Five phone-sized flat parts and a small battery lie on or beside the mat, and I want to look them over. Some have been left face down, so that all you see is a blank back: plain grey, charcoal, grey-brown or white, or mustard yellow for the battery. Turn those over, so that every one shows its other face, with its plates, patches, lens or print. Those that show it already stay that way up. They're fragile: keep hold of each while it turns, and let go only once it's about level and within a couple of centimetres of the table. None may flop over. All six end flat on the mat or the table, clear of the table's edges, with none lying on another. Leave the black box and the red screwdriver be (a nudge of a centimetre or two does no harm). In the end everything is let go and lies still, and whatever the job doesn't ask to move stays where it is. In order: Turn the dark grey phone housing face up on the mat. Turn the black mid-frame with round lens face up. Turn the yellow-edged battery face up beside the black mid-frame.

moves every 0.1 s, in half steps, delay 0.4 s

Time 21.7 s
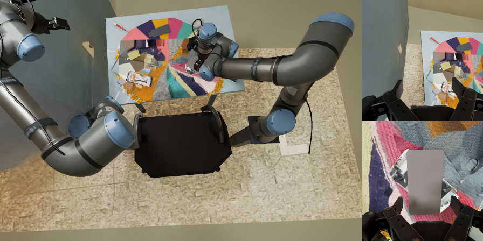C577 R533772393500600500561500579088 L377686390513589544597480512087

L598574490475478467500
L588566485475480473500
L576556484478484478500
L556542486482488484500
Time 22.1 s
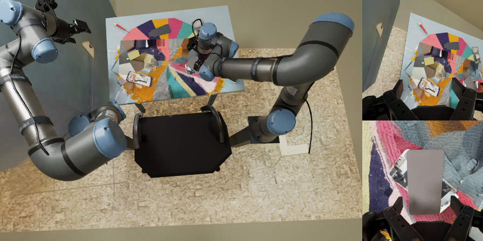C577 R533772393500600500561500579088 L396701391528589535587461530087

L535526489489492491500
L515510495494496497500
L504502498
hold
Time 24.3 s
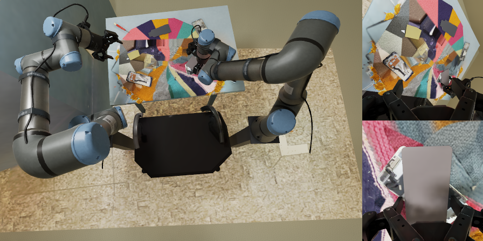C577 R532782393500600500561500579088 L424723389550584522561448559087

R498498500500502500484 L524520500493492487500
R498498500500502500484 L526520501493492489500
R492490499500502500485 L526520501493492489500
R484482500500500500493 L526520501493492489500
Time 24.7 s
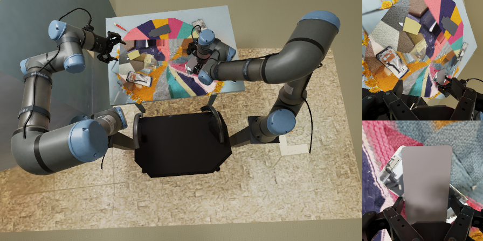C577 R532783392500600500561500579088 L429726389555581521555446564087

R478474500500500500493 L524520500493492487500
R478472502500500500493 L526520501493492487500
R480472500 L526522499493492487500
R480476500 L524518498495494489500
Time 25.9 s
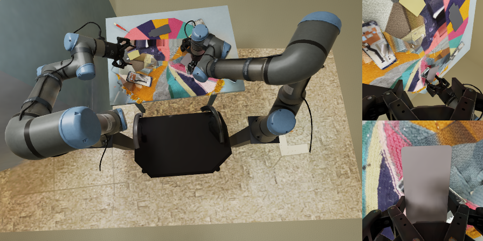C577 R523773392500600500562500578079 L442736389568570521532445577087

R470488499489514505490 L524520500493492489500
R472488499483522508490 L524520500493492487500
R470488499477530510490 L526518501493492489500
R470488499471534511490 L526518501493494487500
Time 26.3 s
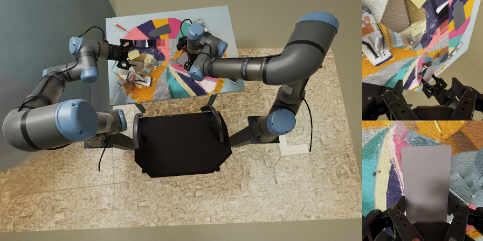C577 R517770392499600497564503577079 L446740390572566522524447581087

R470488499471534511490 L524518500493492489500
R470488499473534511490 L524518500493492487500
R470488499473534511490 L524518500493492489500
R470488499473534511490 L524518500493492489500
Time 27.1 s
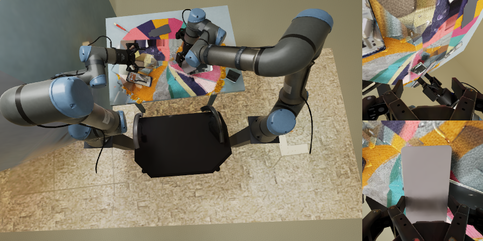C577 R506766391480593471585532542079 L455746390579557524508452587087

R470486501471534511490 L524518500493492489500
R468486501471534513490 L524518500493492489500
R470488499473534511490 L524518500493494487500
R472490499473534511490 L526518501493492489500
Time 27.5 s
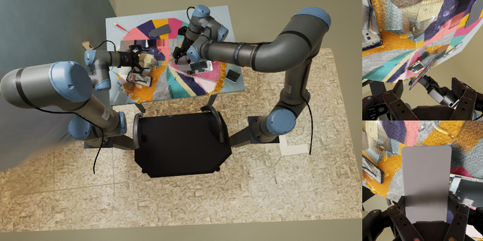C577 R501763391465585461588544516079 L460749391582552526500455589087

R472488499473534511490 L526518501493492489500
R472488499473532511490 L526516501493492489500
R474488499475530510490 L522514502493494489500
R482494500481522506490 L516510502495496491500
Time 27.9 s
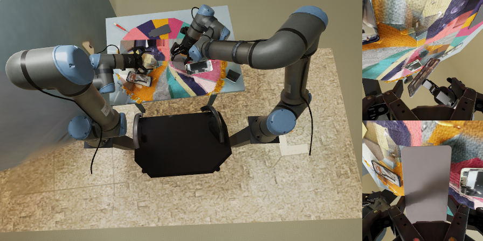C577 R495760391449574456585551488079 L464753391584547528493459591087

R486494501483520506490 L514508501497496494500
R486494501483520506490 L516508502497496494500
R484492500481522508490 L518510502497494494500
R488496501487514505490 L512508501496496496500
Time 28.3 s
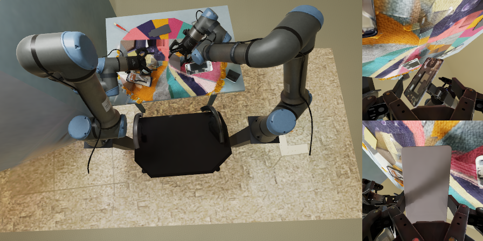C577 R490757391436563456577553465079 L468755392585543530486463592087

R490496501490512503490 L510506501496498496500
R490496501490514503490 L510504503496498496500
R488494501485516505490 L512504503499496494500
R488496499487514505490 L510504501498496496500
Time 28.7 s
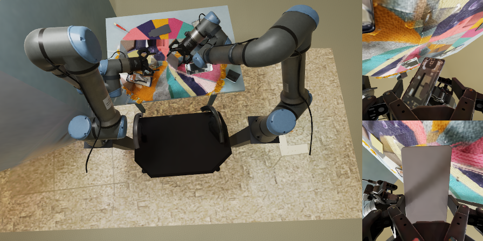C577 R487756391428556459569552451079 L471757392586540532482466592087

R490496501490512503490 L510506501498498496500
R492498499492510503490 L510504501496498496500
R494498499492510503490 L508504503
R494498499492508503490 L508500501
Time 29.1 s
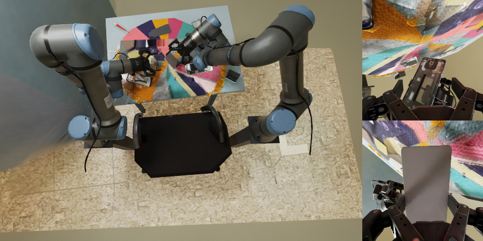C577 R485754391423551461563550441079 L473757392587538533479468592087

R494498499492508503490 L506502501498498498500
R486492501485516507490 L508494503500498496500
R478484500477528510490 L510488505501500492500
R484490500481522506490 L508488503
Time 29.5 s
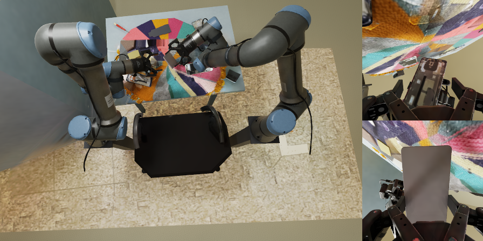C577 R484753391420548464558549435079 L474758393587537533478469593087

R494500499492508501490 L504496500
R500504500
hold
hold
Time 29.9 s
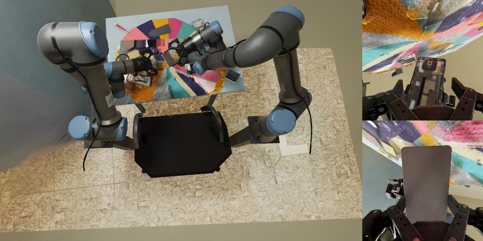C577 R480751391413540470547543423079 L476756393588533533476470592087

hold
R492490503489514505490 L504492500502500498500
R486480503479526510490 L510486503503500494500
R484476500471534511490 L512482503503500492500
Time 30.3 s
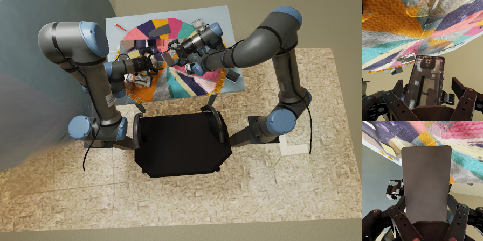C577 R480752391414540469547543423079 L476756393588533533476470592087

R488474499471534511490 L512482503503500492500
R494484499481522506490 L508488503
R498496500492508503490 L504494500
R500506500
hold
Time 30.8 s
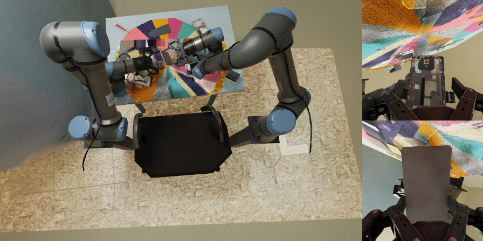C577 R478747392407530481529534410079 L478754394589529534475469592087

hold
hold
hold
hold
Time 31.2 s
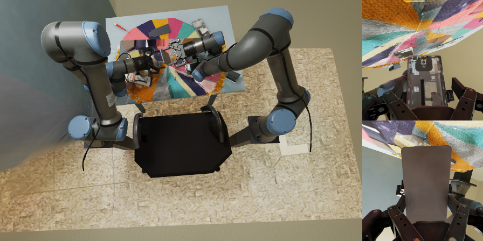C577 R478746392406528483525531408079 L478753394590529534475469592087

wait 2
L512502503
L523504506
L531508509498500500500
L531508509
L529508507496500500500
L518506504
L506504501
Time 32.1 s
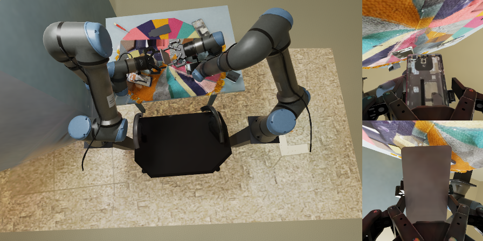C577 R478746392406528483526531408079 L481753395590529534475469592087

hold
hold
L500502500500500500484
L500502500500500500484
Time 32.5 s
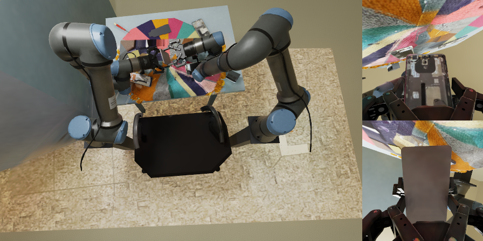C577 R478746392406528483526531408079 L485754396590529534475471592087

R500500500500500500514 L500500500500500500485
R500498500500500500509 L500500502500500500492
R506496501500500500509 L488500501501502508492
R514496501 L476498502504506517492
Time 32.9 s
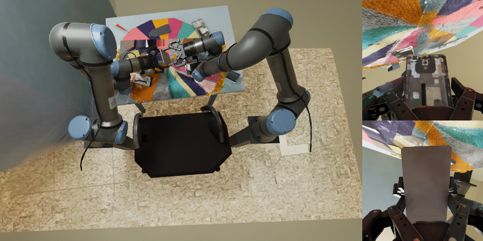C577 R478746392406528483525531408079 L485754396590529534475471592080

R516494502 L472496501506506519490
R516496502 L473500507510508525490
R514494501 L475506510511510533490
R516496502 L475506514512514541490
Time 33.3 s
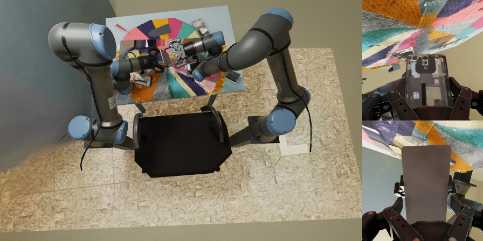C577 R479746392406528483525531408088 L483755396589533532478469593080

R516494502 L476508516512514541490
R516496502 L478508518514516542490
R516496502 L480510518514514542490
R516498504 L482510518512514541490
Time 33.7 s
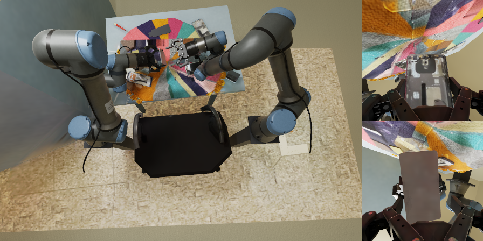C577 R481746392406528483525531408088 L478756397583548529491461592080

R518496504 L482512518512514541490
R518496502 L482512520512516541490
R516496502 L482514520514514542490
R516498502500502500500 L484512520512514541490
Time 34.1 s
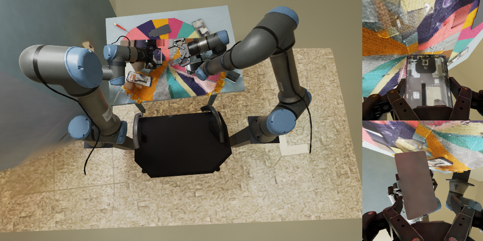C577 R484745393406528483525531408088 L474758401570567527510454588080

R516498502 L484514520512514541490
R516498502 L486512521512516541490
R516498504 L484516520514514542490
R516496502 L486518519512514541490
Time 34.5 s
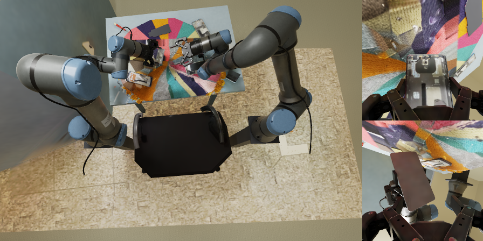C577 R487745393406528483525530408088 L471761404552581527531453583080

R518498502 L486518519512514541490
R516498502 L486518519512516541490
R516498502 L486518519512514541490
R516498502 L486520519512514541490
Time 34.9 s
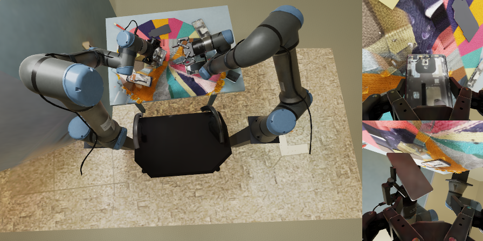C577 R490745394405528484525530408088 L467764408531590530550458575080

R518498502 L488520519512514541490
R518500504 L488522519512514541490
R516498502 L490520517510514541490
R516500502 L490522517510514541490
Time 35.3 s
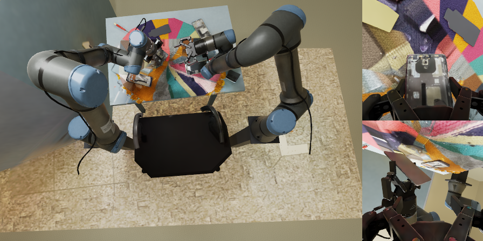C577 R493745394405528484525531408088 L465767412509593535567468567080

R516498502 L490522515512514541490
R518500502 L493526513511512533490
R518500502 L495528510508508525490
R518500502 L495530510504506519490
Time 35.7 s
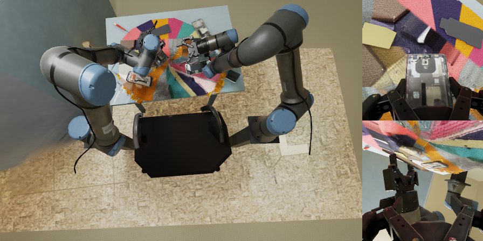C577 R496745395405528484525530408088 L463771415488590541579484559080

R516498504 L495528510504506517490
R514498501 L497524508505506515490
R514500501 L500512504503504508490
R516500502
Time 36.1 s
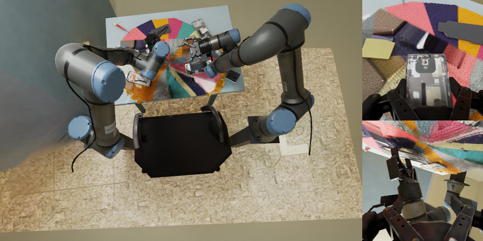C577 R499746395405528484525530408088 L461776417474584547585496553080

R516500502500502500500
R516500502
R516500502 L500494500500500498514
R516500504 L500488500500500498508
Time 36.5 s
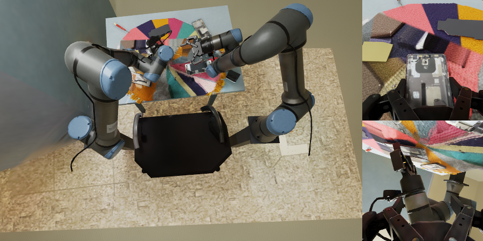C577 R501746396405528484525531408088 L461779418470582549586500551080

R510492501 L500476500500500500508
R504482500 L500470500
R502476498 L500464502
R502476498 L500464500
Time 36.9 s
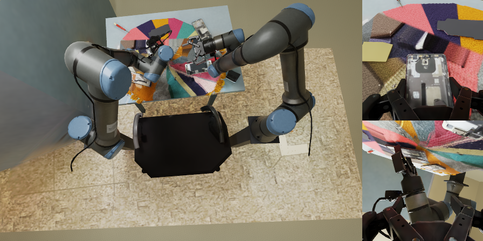C577 R504746396405528485524530408088 L461779418471582549586500551086

R502478498 L500466500
R500484500 L500478500
R500492500 L502490502
hold
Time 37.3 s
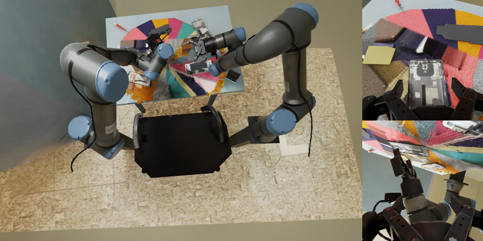C577 R505743396405528485524530408088 L461773418471582549586500551087

hold
hold
hold
hold
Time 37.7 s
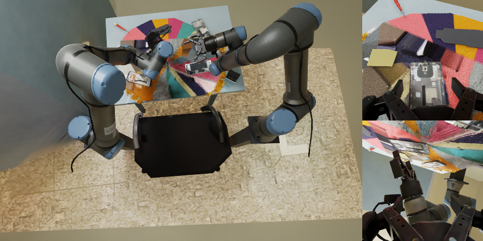C577 R505742396405529485524530408088 L461771418471582549586500551087

hold
L502500502500498498500
L507504513499492494500
L513508527497482486500
L518514544494474479500
L521516554492466475500
L524518565493458473500
L525518571491450469500
L523516575489444467500
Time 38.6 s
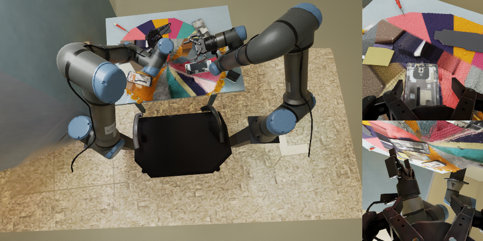C577 R505741396405528485524530408088 L463771422473585546581495559087

L520512576487440467500
L518508578487436469500
L514506576487436471500
L509502571485434470500
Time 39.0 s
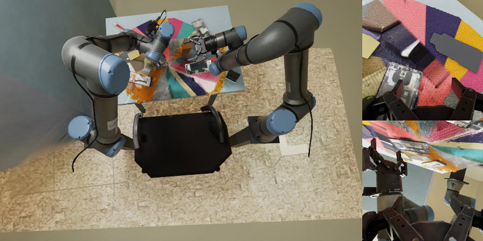C577 R505741396405528485524530408088 L468774435478592533558485580087

L506498565485436474500
L502494561484438476500
L501494552484444480500
L498494544486450482500
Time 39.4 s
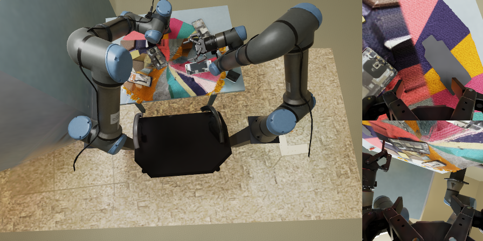C577 R505741396405528485524530408088 L471774449486597518517485597087

L496494536487458487500
L495496526491468491500
L496498516494482495500
L497502506496492498500
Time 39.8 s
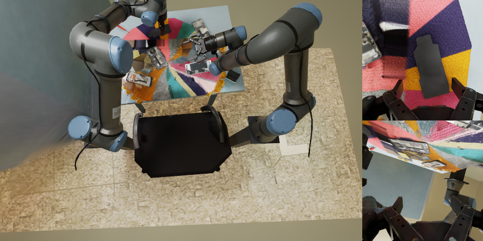C577 R505741396405528485524530408088 L472772459496600505479495598087

L498504502
L498504502
L498504502
L498504502
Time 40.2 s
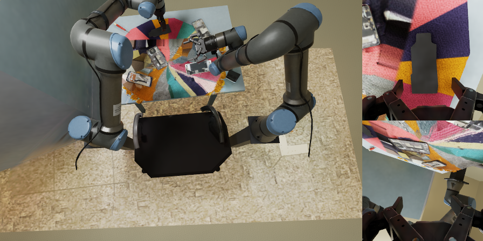C577 R505741396405528485524530408088 L471771463500600500465500594087

hold
hold
hold
hold
R501504510502500500500 L500512498500500500494
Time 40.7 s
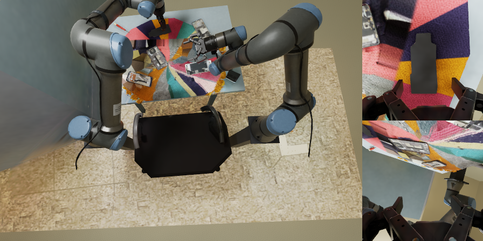C577 R505741396405528485524530408088 L471771463500600500465501594087

R502506522504502498500 L501522494500500500494
R503510532506502499500 L501532492500500500494
R503512532 L501532492
R503512532506500501500 L501532492
R502510522 L503524494
R502508522504502500500 L502524496
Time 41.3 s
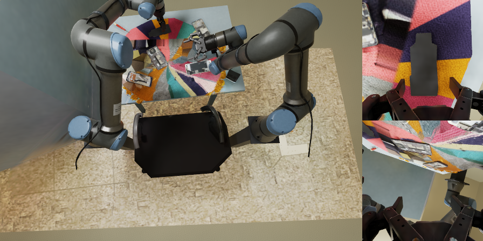C577 R505742400405529486523532408088 L471775462500600500465500594081

R502508524 L502528498
R501510530504502498500 L502520496
R501512528 L502510496
R501512528506500499500
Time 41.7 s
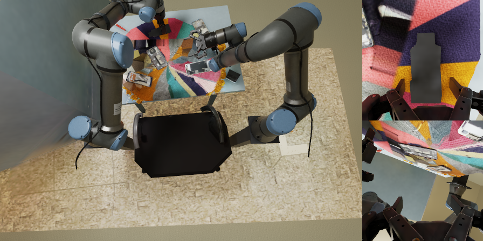C577 R505743404405529487523535409088 L471779462500600500464500593081

R501512528
R501510528506502501500
R501510528
R501510528504502500500 L500500500500502500476
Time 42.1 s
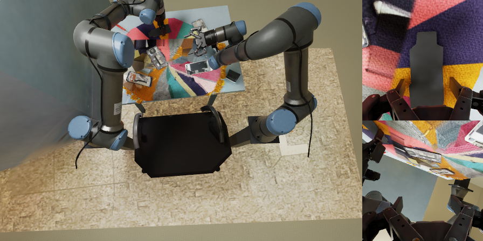C577 R506744410405530489522537410088 L471782462500600500464501593081

R501510528504500498500 L500500500500502500476
R501512528 L504488498502502498477
R501512530504502498500 L509480493505502494492
R501512530504502500500 L513470493507504493492
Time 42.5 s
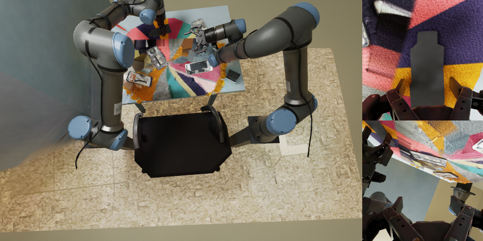C577 R506746415405530491521540411088 L471782461500600499465501594080

R501510530506502501500 L513466495509506491492
R501510528 L511468495507504493490
R501510526504502498500 L513470493511508487490
R501512526 L517472492514510481490
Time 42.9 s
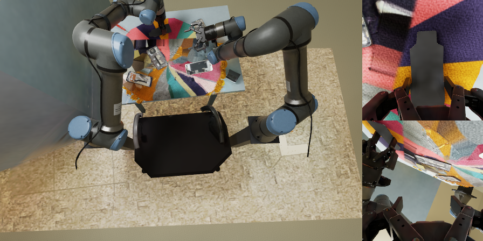C577 R506747420405531492521542412088 L472779461503600502466499594065

R501512528504502498500 L517474492518512478490
R501512528504500500500 L519474492518510478490
R499510528506500501500 L519474492518512478490
R499510528 L519474492516512478490
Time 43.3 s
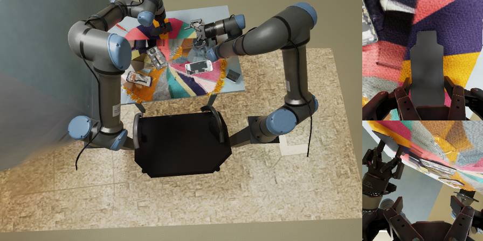C577 R507748425405531494520545413088 L475775459511599508471495596065

R499512528504502498500 L519474492518512480490
R501512530 L519474490518510478490
R499512528504502498500 L519474490518510480490
R499510528504502500500 L519476490518512478490
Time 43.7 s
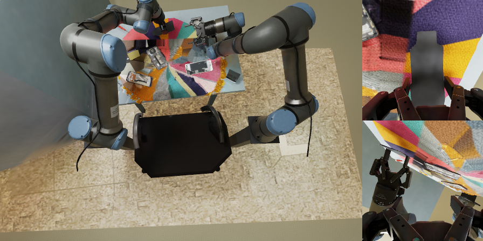C577 R507750430405531495520548415088 L479770457526595518477489597065

R499512528506502501500 L521476490518512478490
R499512530 L519476490518512478490
R497512530504500498500 L519476490516510480490
R497512528504500498500 L521476490518512480490
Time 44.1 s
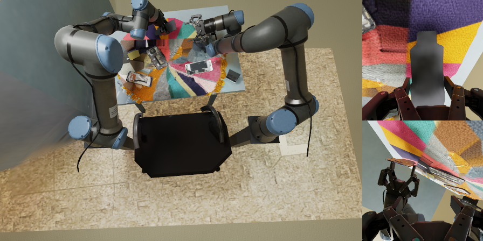C577 R506751435405532497519550415088 L483766455540588526482480596065

R497510528 L521476490518512478490
R497512528504502500500 L519476490518512478490
R495512528504502500500 L519480488516512478490
R495512528 L519480490516510480490
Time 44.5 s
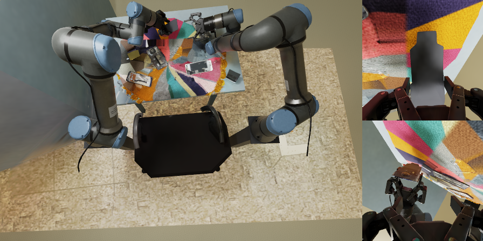C577 R506752441405532498519552417088 L487763453554578531485472595065

R493510527504502498500 L517480490516510480490
R491510525 L515480489516510480490
R490510523504502498500 L515482489516510482490
R490510515 L511488493511508487490
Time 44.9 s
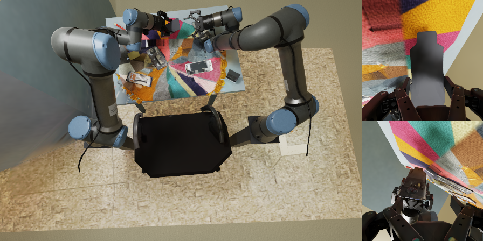C577 R505754446405532500518555418088 L492758451567565535488463592065

R491508509504500500500 L508490497509506489490
R489506507 L506490499507506489490
R485498505502500504500 L511484495512508485490
R484490502499500506500 L511476493514510481490
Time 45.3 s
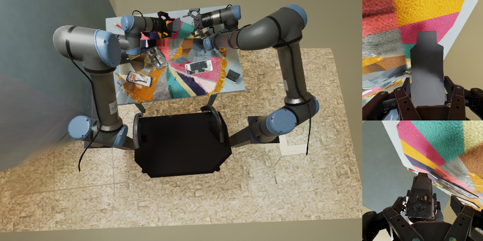C577 R504755450405532502518556419088 L495754449576553536489455589065

R486486499499500508500 L513474493516510480490
R486486499501500508500 L509472495516510478490
R486486499501500508500 L508470497518512478490
R484486498499500508500 L504468498518512478490
